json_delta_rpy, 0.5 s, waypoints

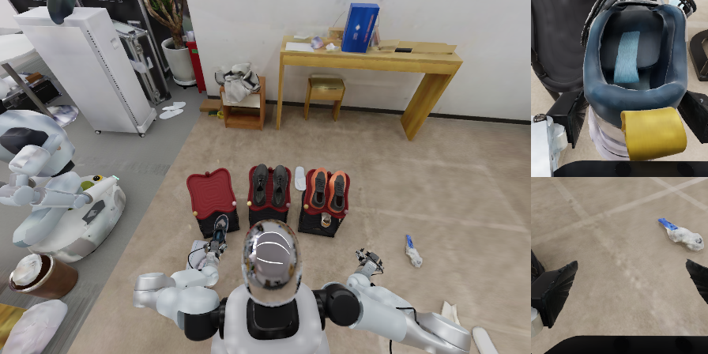R 295 -596 329, 62 -63 -47, -71 -70 0, 93. L 513 286 173, 90 -5 -44, -8 -99 -6, 72. Camera -128 24 1557, 64 -4 -77, -7 -100 0

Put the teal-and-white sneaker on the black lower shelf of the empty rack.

{"right": {"position": {"x": -0.1, "y": 0.1, "z": -0.1}, "rotation": {"roll": 0.0, "pitch": 0.1, "yaw": 0.0}}, "left": {"position": {"x": 69.3, "y": 47.7, "z": 12.7}, "rotation": {"roll": -3.3, "pitch": -6.6, "yaw": 15.5}, "grip": 0.33}}
